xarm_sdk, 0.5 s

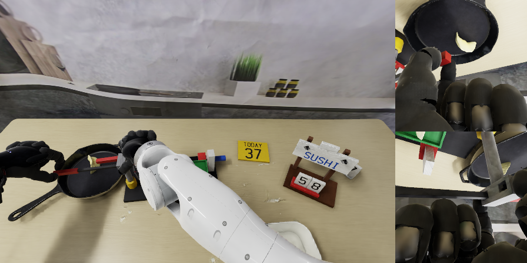R 514 190 135, -9 57 -82, -99 -11 3, 39, tips -46 -136 188, -29 -186 189, -26 -129 97, -21 -133 86, 2 -125 79. L 475 356 143, 6 -42 -91, 99 16 0, 8, tips -26 139 198, -10 151 188, -20 121 110, -9 124 99, -1 121 84. Camera 163 -12 615, 70 1 -72, 0 -100 -1
right.set_servo_cartesian([513.8, 190.4, 135.1, 177.8, 35.3, -85.1])
right.set_gripper_position(357)
right.move_thumb(-46.4, -135.7, 188.5)
right.move_index(-29.0, -185.5, 189.0)
right.move_middle(-25.6, -129.2, 97.4)
right.move_ring(-20.9, -133.4, 86.3)
right.move_little(2.0, -124.8, 79.2)
left.set_servo_cartesian([474.9, 356.1, 143.4, -179.7, 25.0, 99.1])
left.set_gripper_position(69)
left.move_thumb(-25.6, 139.4, 197.6)
left.move_index(-9.5, 150.8, 187.9)
left.move_middle(-20.3, 121.2, 109.5)
left.move_ring(-8.7, 123.6, 98.9)
left.move_little(-0.5, 121.5, 84.1)

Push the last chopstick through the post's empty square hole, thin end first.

right.set_servo_cartesian([512.9, 189.6, 132.9, 177.4, 35.0, -85.4])
right.set_gripper_position(0)
right.move_thumb(-46.7, -135.8, 188.4)
right.move_index(-29.3, -185.9, 189.1)
left.set_servo_cartesian([479.7, 327.6, 142.6, -179.8, 25.0, 99.0])
left.set_gripper_position(0)
left.move_thumb(-25.8, 139.5, 197.5)
left.move_index(-9.5, 150.9, 188.0)
